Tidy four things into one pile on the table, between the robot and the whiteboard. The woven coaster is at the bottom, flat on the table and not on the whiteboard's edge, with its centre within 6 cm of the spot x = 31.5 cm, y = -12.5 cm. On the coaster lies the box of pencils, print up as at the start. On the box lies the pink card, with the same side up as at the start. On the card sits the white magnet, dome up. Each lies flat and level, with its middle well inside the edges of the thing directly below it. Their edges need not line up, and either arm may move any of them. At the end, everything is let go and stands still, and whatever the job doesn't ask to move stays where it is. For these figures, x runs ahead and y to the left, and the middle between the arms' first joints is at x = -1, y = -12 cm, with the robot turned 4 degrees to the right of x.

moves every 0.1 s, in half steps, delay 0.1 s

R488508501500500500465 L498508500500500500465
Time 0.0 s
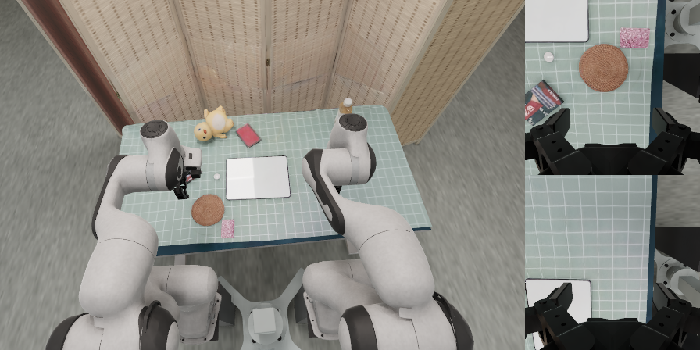C561 R548737372500600502505502400085e553653253 L424737368501600502505502400085e426653249

R474516502500500500465 L494518502500500500465
R454530503500500500469 L490530505500500500469
R444538504500502500478 L486538507500502500479
R442540504500502502488 L486540507500502500489
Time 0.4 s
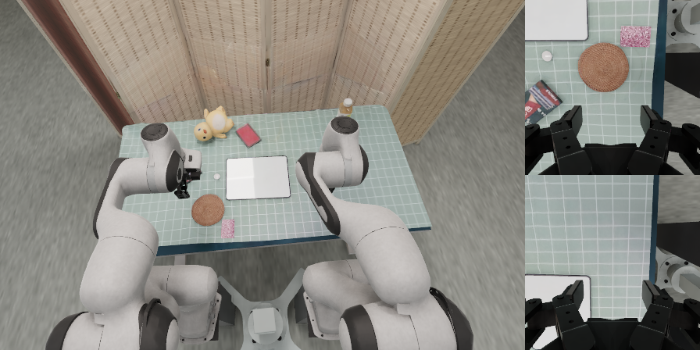C561 R540742372500600502505502400052e553652255 L423742369501600502504502400051e426653250

R442538504 L486538507
R444538506 L486536507
R442538506 L488538507
R442540504 L488540507
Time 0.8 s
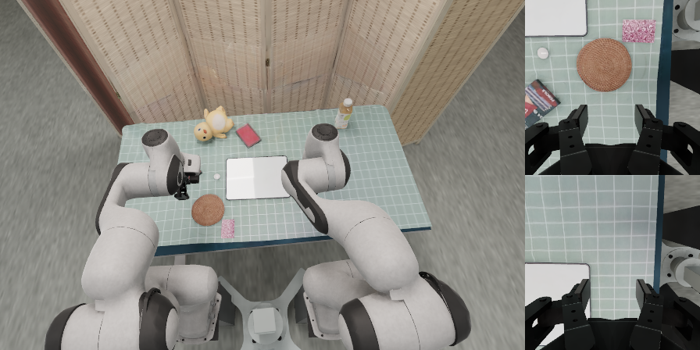C561 R529750373499600502505502400049e552650260 L420750370501600502504502400050e426651254

R442538504498502500500 L486538507
R444538504 L486536507500502498500
R442538506 L486538505
R442536506500502502500 L488540505
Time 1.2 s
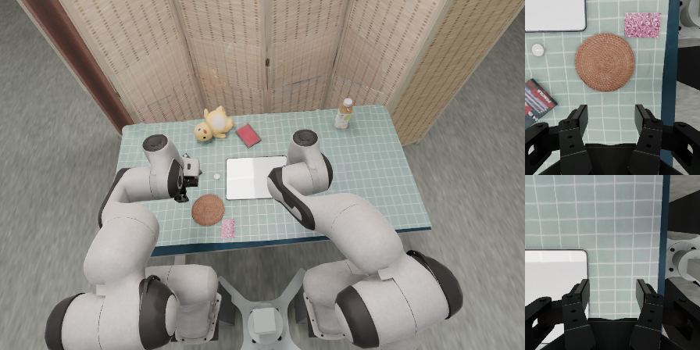C561 R518757373500600501504501400049e550648267 L418756371502600501503501400050e426649259

R442536504 L488538507
R442536504 L486536507
R442538504 L486538507
R442538504 L486540507
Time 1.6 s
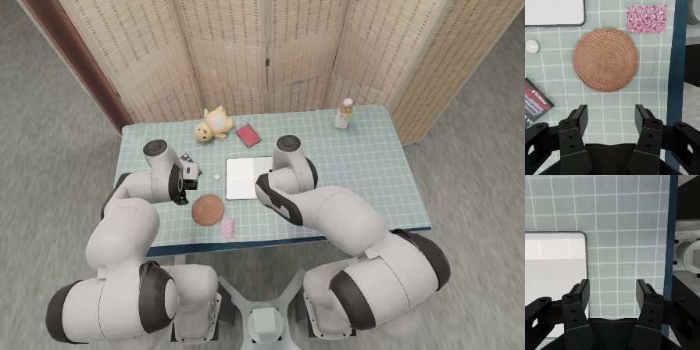C561 R505765374499600501504501400049e547646277 L416765372502600501503501400050e425647266

R444538506 L486538507498502500500
R442536506500502502500 L486536507
R442538506 L486536507
R442538506 L486538507
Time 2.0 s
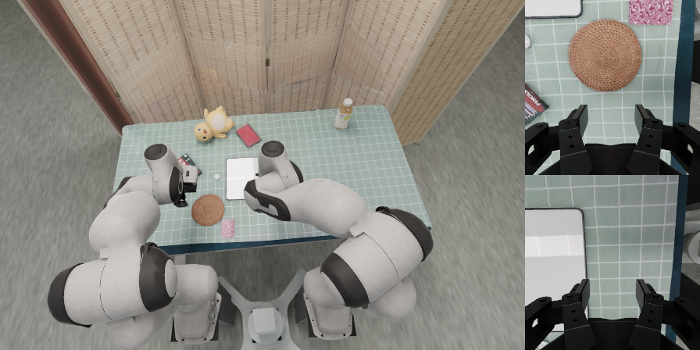C561 R495772374498600501503501400049e544646287 L414772373502600500502500400050e424646273

R444538506 L486540505
R442538506500502500500 L486540505
R444538504 L488538507500502498500
R444538504 L486538507
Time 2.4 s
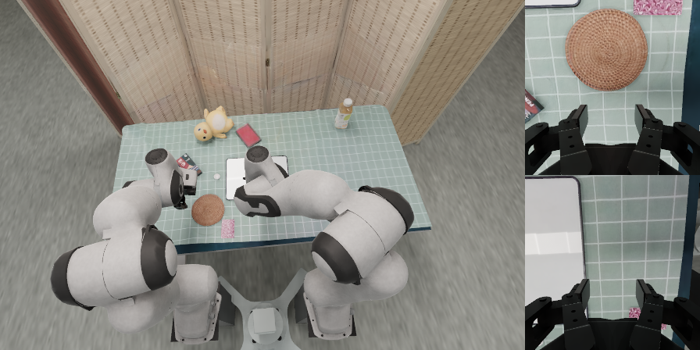C561 R482781375498600500502500400049e539647300 L411781374502600500502500400050e423645282

R442536506 L488538507
R442536506500502502500 L490538507
R442538506 L490538507
R444538504 L488538507
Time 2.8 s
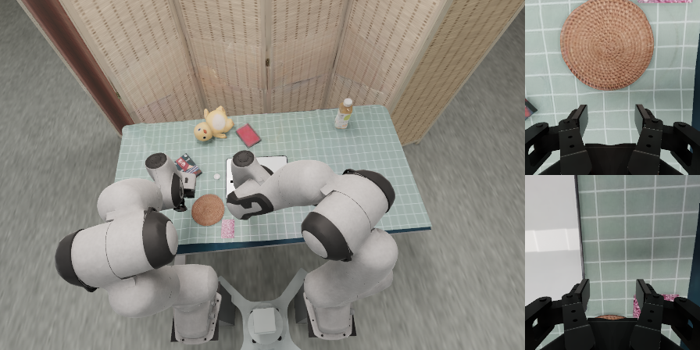C561 R472787375497600500501500400049e535650310 L409787374503600500501500400050e422646290

R442538504 L488538507
R466522506 L494522506
R472520506 L494520506
R472518506 L492520505
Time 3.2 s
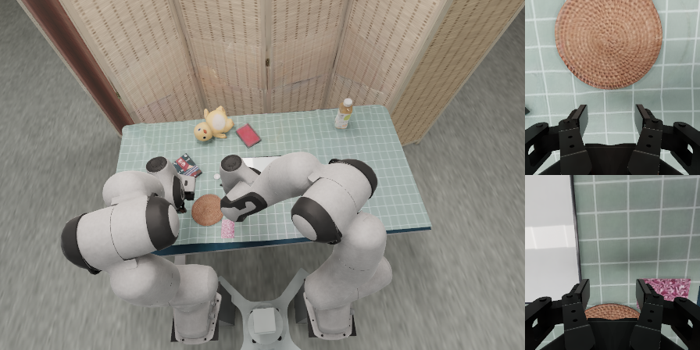C561 R462794376497600500501500400049e530655320 L407793375503600500501500400050e422647299

R462526501500502500500 L492526505
R478518501 L496516504
R488510507 L498508504500502498500
R486508505 L496510502
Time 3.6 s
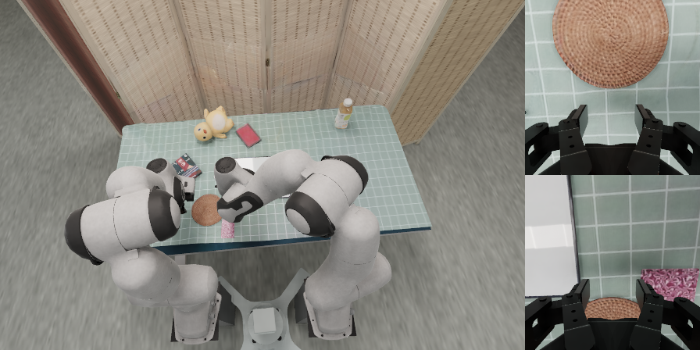C561 R457797376497600500500500400049e527658324 L406797376503600500501500400050e421648304

R480514501 L496514502
R484514501 L496514504
R488510505 L498510502
R488508503 L498508502
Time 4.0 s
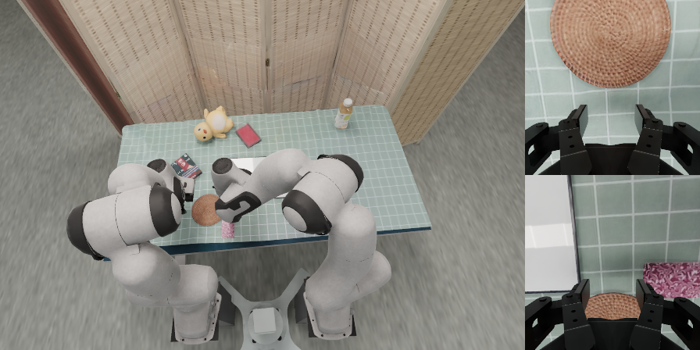C561 R454799376497600500500500400049e526659326 L405799376503600500501500400050e421648306

R486510501 L498510502
R486510503 L496510502
R492506503 L498506502
R498504502
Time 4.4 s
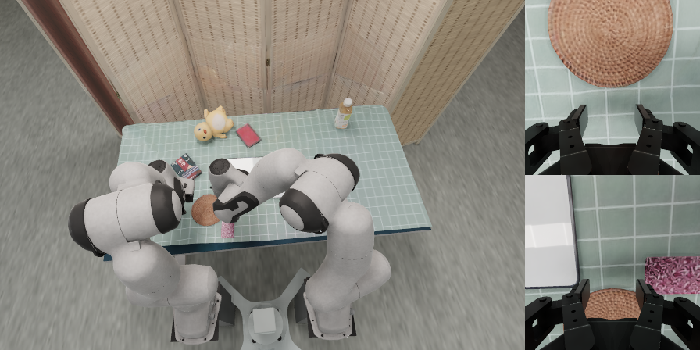C561 R451800376497600500500500400049e524660327 L405801376503600500501500400050e421649308

hold
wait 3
R498524502 L500522500
R498544504 L500542500
R494548502 L504546502
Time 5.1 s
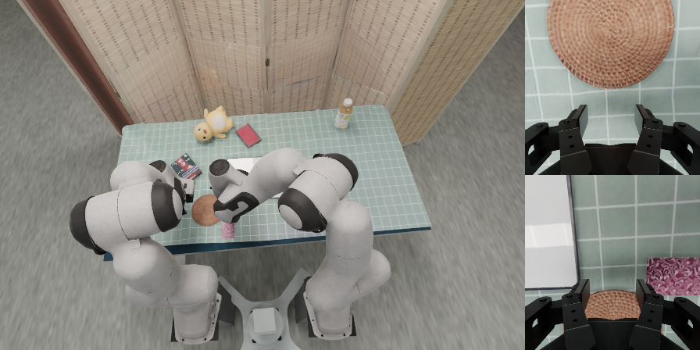C561 R452805376497600500500500400049e523662329 L405804376504600500501500400050e421650310

R490532505 L506532504
R488510503 L508512505
R490506501 L506510502
R494508500 L506510500
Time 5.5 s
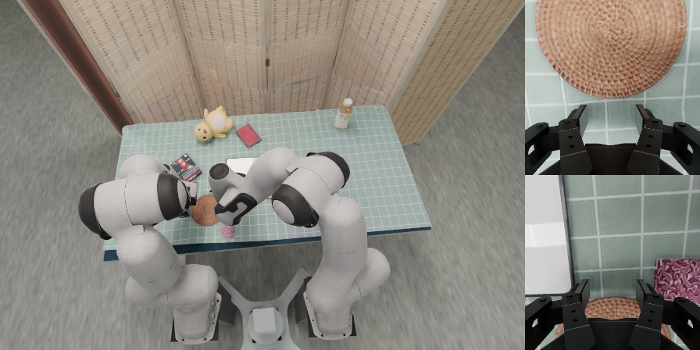C561 R450809377497600500500500400049e520665332 L406809376504600500501500400050e422652317

R496506502 L504506502
R496504502 L500504502
R496502500 L500504502
R496504502 L502506500
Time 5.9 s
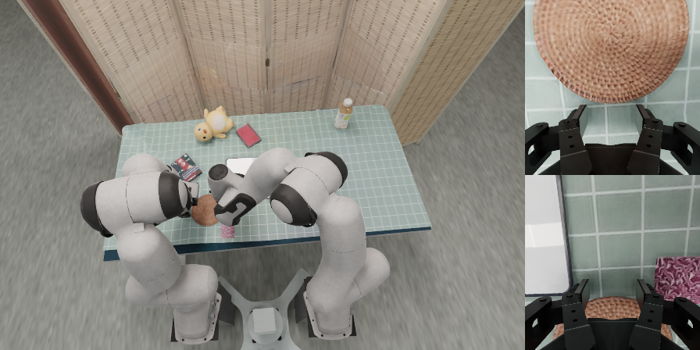C561 R449810377497600500500500400049e519666333 L407810376504600500501500400050e422653318

R496504502 L502506500
R496504502 L502504500
R494500500 L502502500
R492500501 L504500502
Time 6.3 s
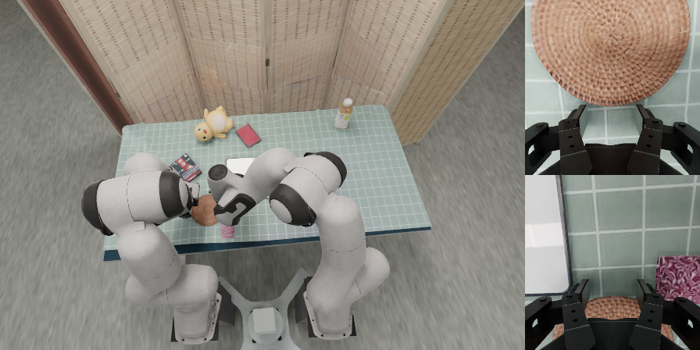C561 R449811377497600500500500400049e519667333 L408810376504600500501500400050e422653319

R492502501 L506500502
R496502500 L508500501
R494500500 L510502499
R492500501 L512502499
R490500501 L512500499
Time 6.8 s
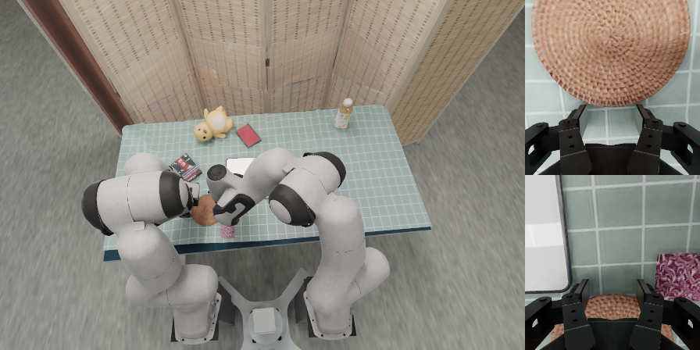C561 R448811377497600500500500400049e519667333 L408810376504600500500500400050e422653319

R488496501 L512498499
R488494501 L512494499
R488478501 L512478499
R488462501 L510462497
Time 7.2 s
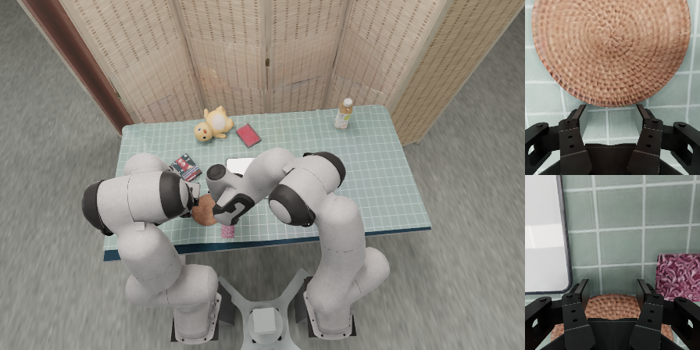C561 R448810377498600500500500400049e519666332 L408810377503600500500500400050e422653318

R488456499 L512460495
R488462497 L512470495
R488482497 L512488495
R488492497 L510496497
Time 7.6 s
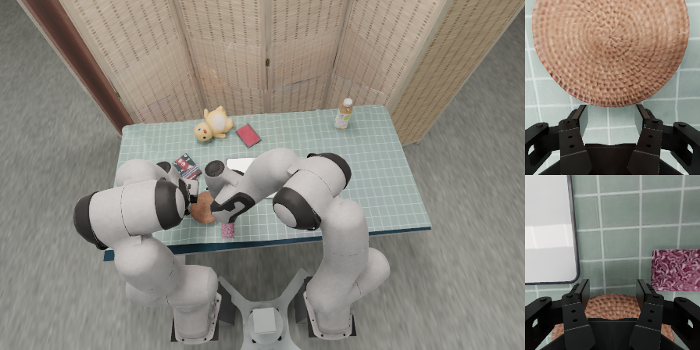C561 R448804377498600501500501400049e521663330 L408803377503600501500501400050e422650310

R488496497 L510500497
R488496497 L510500497
R488496499 L510500499
R488496499 L510500499
R486496499 L510500499
R486496499 L510500499
R486496499 L510500499
R486496497 L510500499
R486496497 L510500499
R486496499 L510500499
R486496499 L510500499
R502496496 L524500496
R516496493 L538500493
R539494487 L561500488
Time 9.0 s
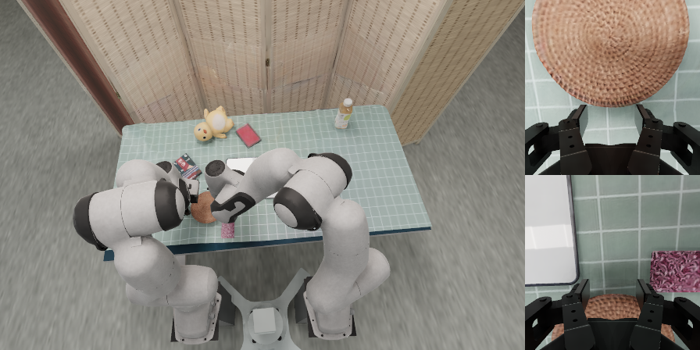C561 R450804377498600500500500400049e522663329 L410803376503600500500500400050e423649310

R551492485 L573498485
R557494482 L579498483
R555494482 L577498485
R553496482 L575500485
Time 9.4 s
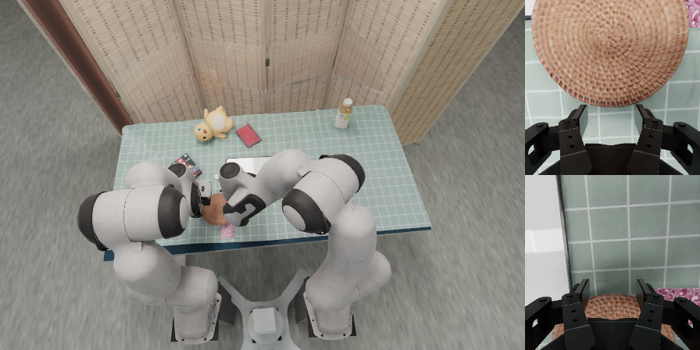C561 R463804374498600500500500400049e527658325 L423803373504600500500500400050e426649308

R553494482 L575500485
R555494484 L577498485
R553494484 L577498485
R553494484 L575498485
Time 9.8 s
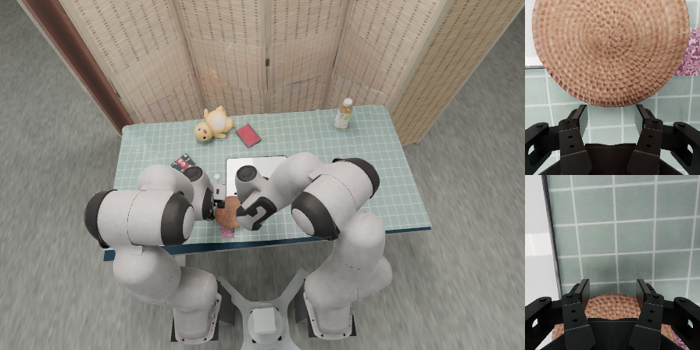C561 R479804371498600500500500400049e533654320 L439803370504600500500500400050e429648306

R553496484 L577498485
R553494484 L577498487
R553494486 L577498487
R553494486 L577498487
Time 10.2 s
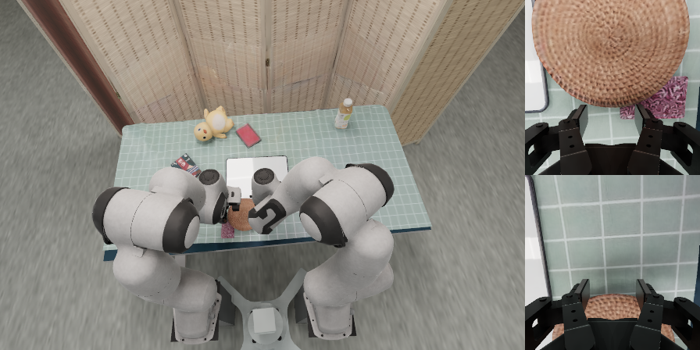C561 R493804368498600500500500400049e537651315 L453803367503600500500500400050e433648305

R555496486 L577498489
R549508487 L571510489
R537514489 L560518492
R522516493 L544518497
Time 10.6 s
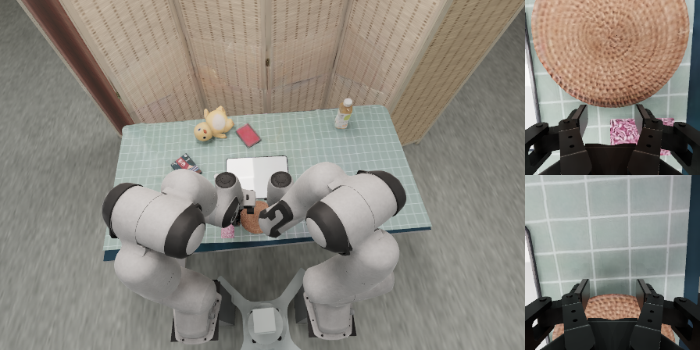C561 R505805365497600500500500400049e540650312 L465805364503600499500499400050e436649307

R506520500 L528520502
R494524502 L518522503
R490522503 L512522501
R488514503 L512516503
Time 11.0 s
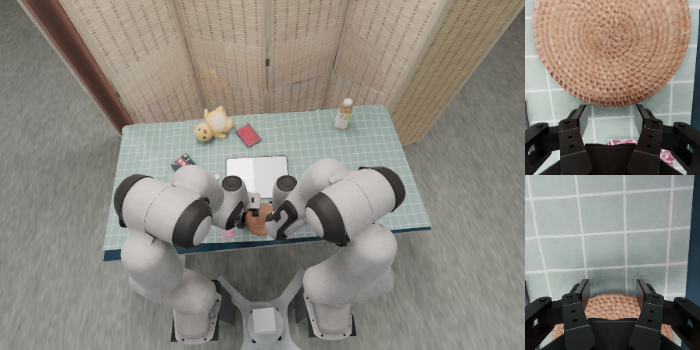C561 R508810364497600499500499400049e540651316 L468809363503600499500499400050e439651312

R488508505 L512508505
R494506502 L504506504
R500504502 L500502502
R506500504 L494500502
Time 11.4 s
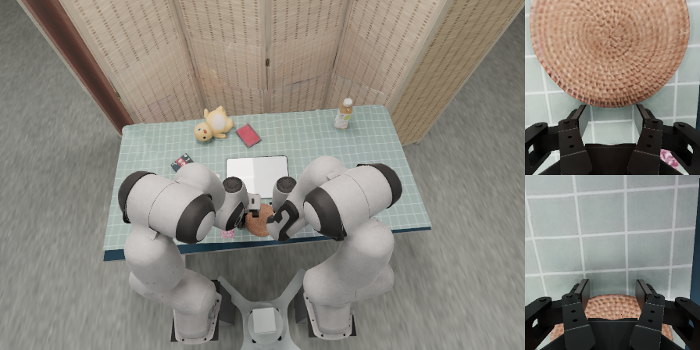C561 R508811364497600500500500400049e540652319 L468810364503600500500499400050e439652314

R512500503 L488500503
R514500503 L486500501
R510500499 L492500499
R504500498 L496500498
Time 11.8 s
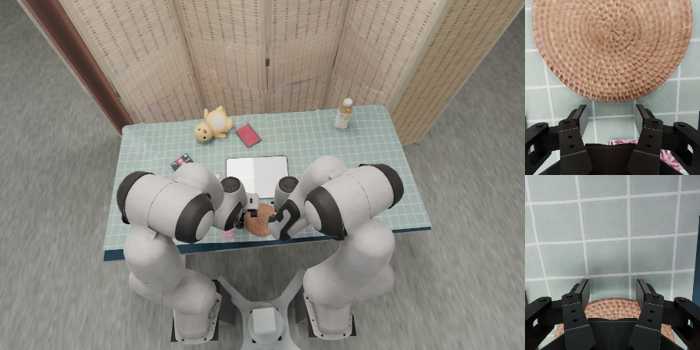C561 R509811365497600501500501400049e540652319 L466810364503600500501500400050e439652314

R504500496
R504500496
R504500496
hold
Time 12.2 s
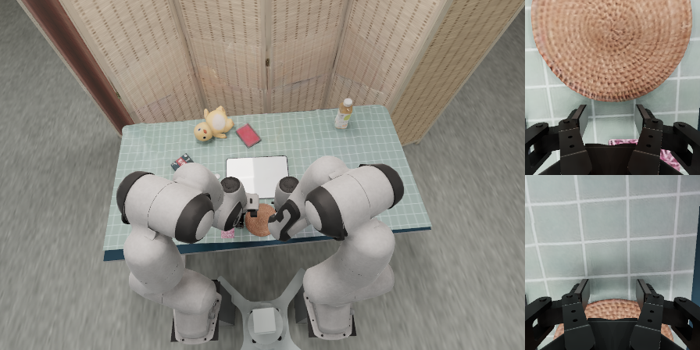C561 R510811365497600501500501400049e541652318 L466810364503600500501500400050e439652314

hold
hold
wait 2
R500486502 L500484500
R498472502 L500470500
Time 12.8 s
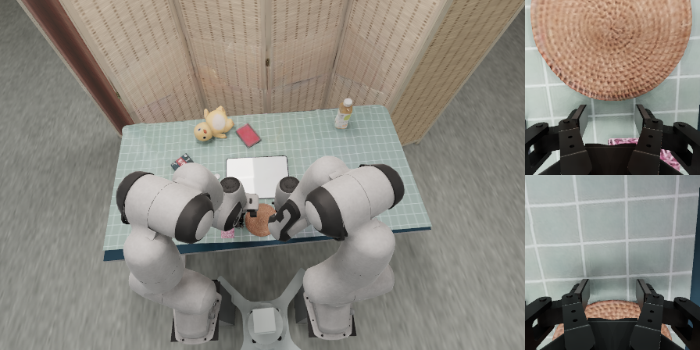C561 R510810364497600500500500400049e541651316 L466810364504600500501500400050e438651312

R485454509500504502500 L489454513500504500500
R471450512500506502500 L476450524500508500500
R453468519498510502500 L458470539498510498500
R446488526498512502500 L455488547498512498500
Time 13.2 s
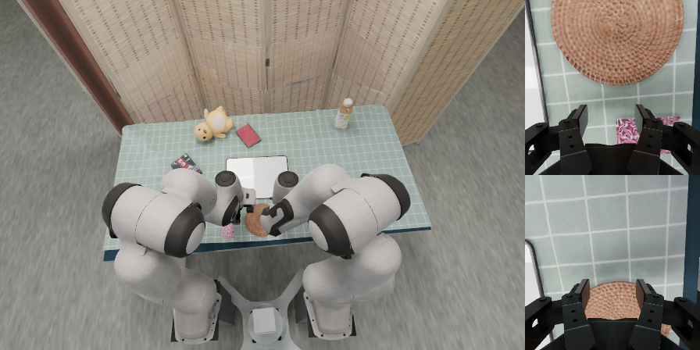C561 R505801367496600500496500400049e540649310 L461801368504600500495500400050e435649306

R440502530500514502500 L453502551498514498500
R440502530500514502500 L455502551500514498500
R442498532502512502500 L455500549500512496500
R442500530500512502500 L455500547500512496500
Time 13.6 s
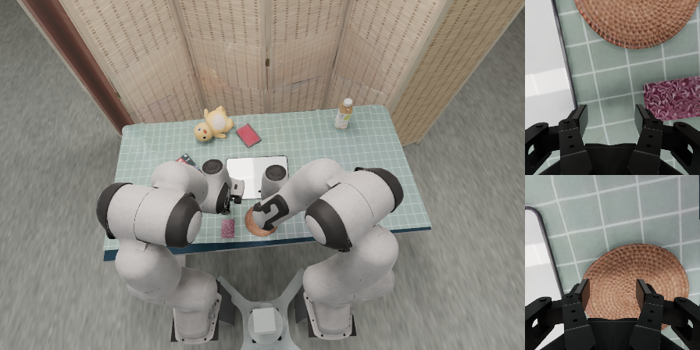C561 R493801372494600501486500401049e539651314 L451801378506600500486500401050e432650310

R442502532500514502500 L455500549498514498500
R442502530500514502500 L453500551498514498500
R442500532502514502500 L453500551498514498500
R444500530500514502500 L453502549500512498500
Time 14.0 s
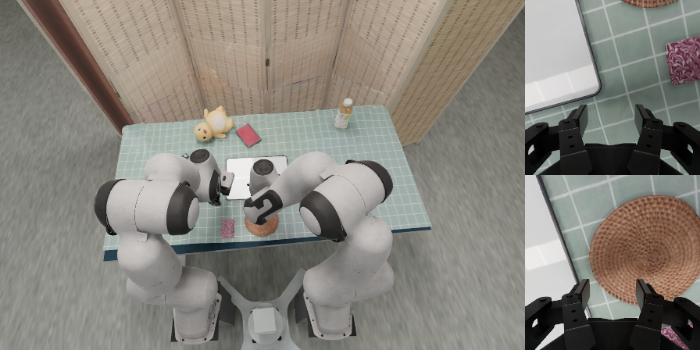C561 R483801377492600501477500403049e536653320 L442801387507600498477500403050e430651314

R442500530500514502500 L455500549500512498500
R442500532500514502500 L455498551498514498500
R442502530502512500500 L453500551498514498500
R442502530502512500500 L453500551498512498500
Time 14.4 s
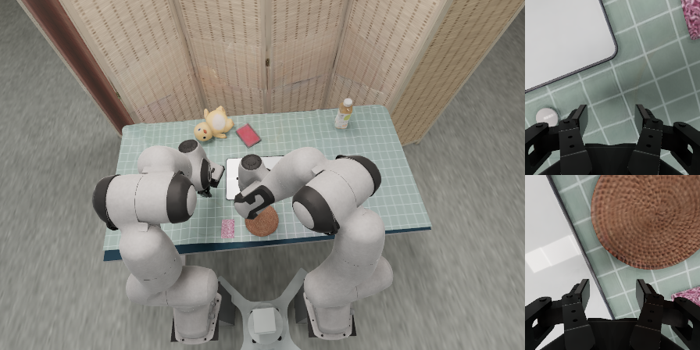C561 R470801384491600502467499406049e532657325 L430800398509600497466500406050e426654321

R442502532502514500500 L453502549498512498500
R442500532502514502500 L453500551498514498500
R444502530502514502500 L451500551498514498500
R444502530502514502500 L453500549498514498500
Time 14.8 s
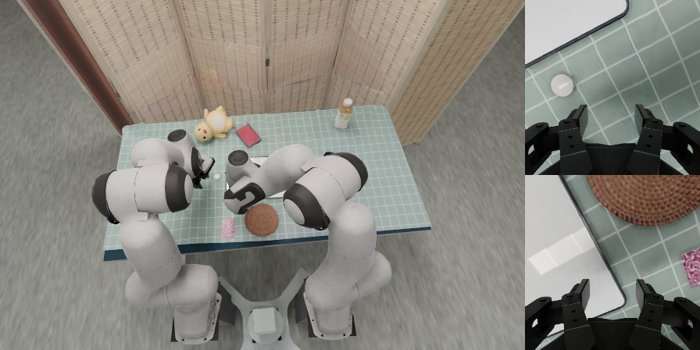C561 R458800389489599504457499410049e526661329 L420800408510599495457500410050e423657327

R444502532502512500500 L453500549498514498500
R442500532502512500500 L453500551498512498500
R442502532502514500500 L451500551498512498500
R442502532502514502500 L451500551498514498500
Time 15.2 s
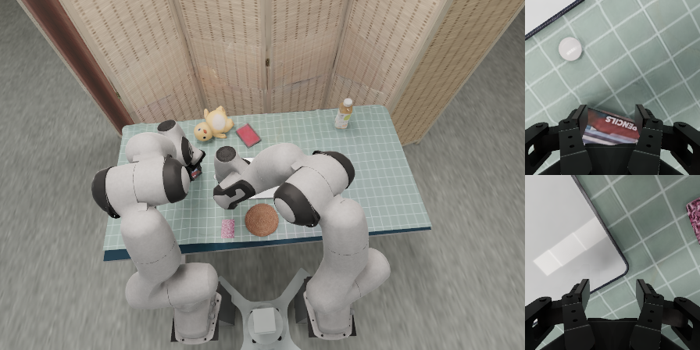C561 R447800395489599506449499414049e521665332 L410800418511599494449500414050e419662333

R442502532502514502500 L451498551498514498500
R442502532502514500500 L453500551498514498500
R442500530502514500500 L453500549498514500500
R440500530502514500500 L451500549498512500500
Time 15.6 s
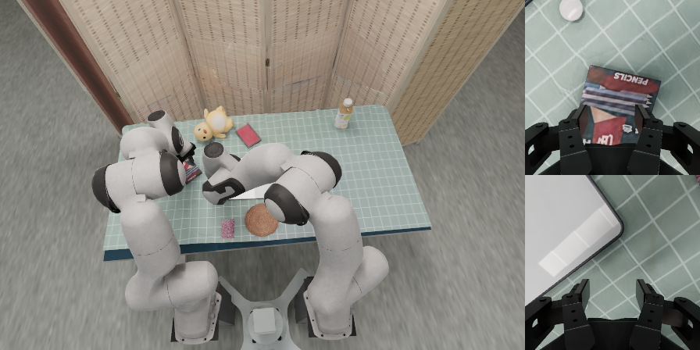C561 R437800400488599508441499419049e516670335 L401800426512599492441501419050e415667338

R444502532502514502500 L451500551498512500500
R444502532502514500500 L451500551496514498500
R446502530502512500500 L455500547496512498500
R453500523502510500500 L465498540498510498500
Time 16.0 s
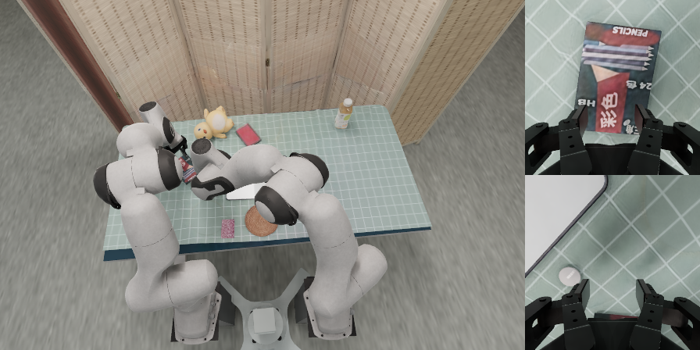C561 R424800407488599510433499426049e509677337 L390800437512599489433500426050e410675345

R463500520502508502500 L472498532498508500500
R483502513 L485500517
R483502511502504500500 L487502515498504500500
R481502509502506498500 L487500515
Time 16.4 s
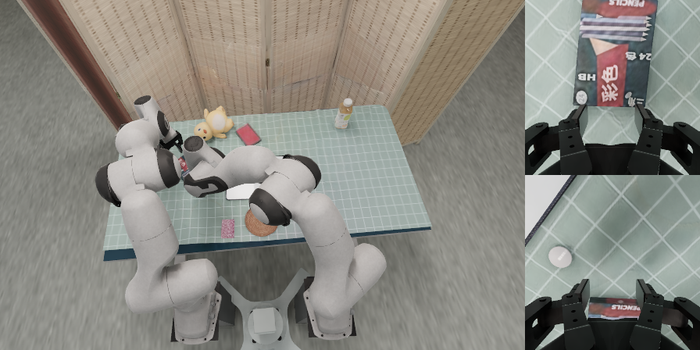C561 R419800410488599511430499429049e505681338 L386800441512599488430500429050e407680348

R477502510 L483500517500504500500
R481502509502504500500 L487500515
R487502509 L491500513498504502500
R489502509 L491500513
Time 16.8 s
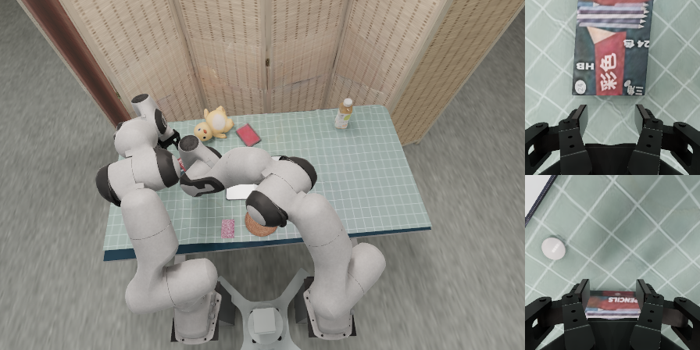C561 R416800411488599512428499431049e503683338 L383800444512599488428500431050e406682350

R484502507502504500500 L489500513498504500500
R484502507 L489502511
R490500505 L492500507
R494500502 L500500504
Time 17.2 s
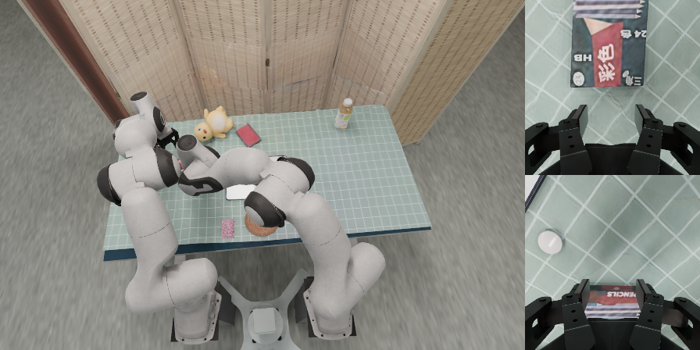C561 R414800412488599512427500432049e502685338 L381800446512598487427500432050e405684351

L504500502
hold
hold
hold
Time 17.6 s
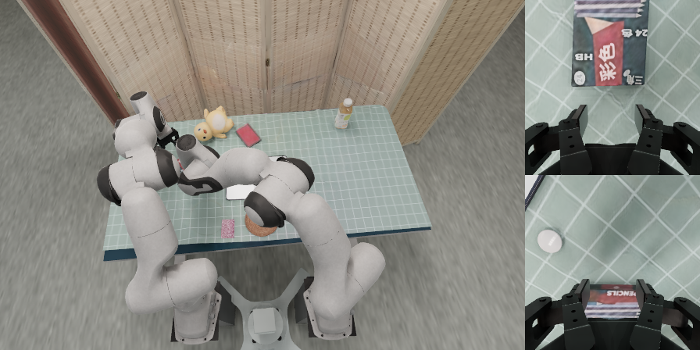C561 R414800412488599512427500432049e502685338 L381800446512598487427500432050e405685351

hold
hold
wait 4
R502522500 L502520500
R504542500 L506540500
